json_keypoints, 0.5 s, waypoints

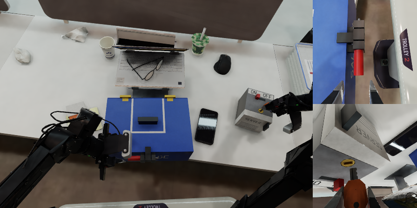R 374 -465 162, 37 37 -85, -41 89 21, 28. L 196 86 176, 0 -60 -80, -100 1 0, 34. Camera 4 8 850, 49 -5 -87, -4 -100 4
{"right": {"points": [330.0, -508.8, 263.9, 384.1, -485.9, 156.6, 364.6, -443.5, 166.4]}, "left": {"points": [195.6, 158.1, 272.5, 168.3, 86.3, 176.3, 222.7, 86.0, 176.6]}}

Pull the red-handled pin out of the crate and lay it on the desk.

{"right": {"points": [330.9, -511.1, 263.4, 378.4, -477.7, 157.9, 370.4, -459.8, 161.8]}, "left": {"points": [195.4, 156.7, 273.0, 166.3, 83.8, 178.3, 220.1, 82.8, 177.8]}}
